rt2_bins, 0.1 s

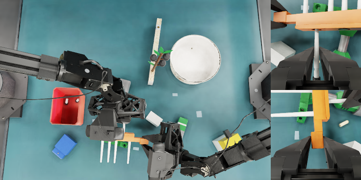R -167 -22 68, 27 70 -66, 96 -14 24, 18. L -103 42 82, -37 -16 -91, 8 98 -20, 5. Camera -158 7 791, 20 0 -98, 1 -100 0

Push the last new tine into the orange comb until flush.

0 128 128 128 128 128 128 238 123 129 127 129 127 126 255
